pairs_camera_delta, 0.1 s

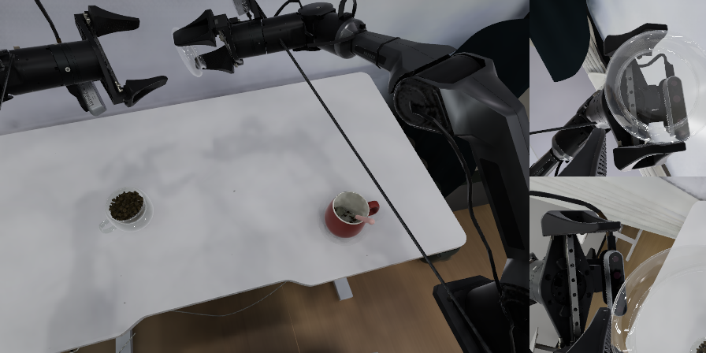R -130 -227 552, -98 15 10, 11 6 99, 90. L -200 -207 511, 78 -36 51, -44 -90 4, 99. Camera 704, 0 -51 -86

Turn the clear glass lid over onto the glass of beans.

R: position x=+0 y=+0 z=-1 rotation rx=+0.1 ry=-0.1 rz=+0.1 grip=-41 | L: position x=+2 y=+1 z=+3 rotation rx=-0.2 ry=+0.1 rz=+0.0 grip=+1
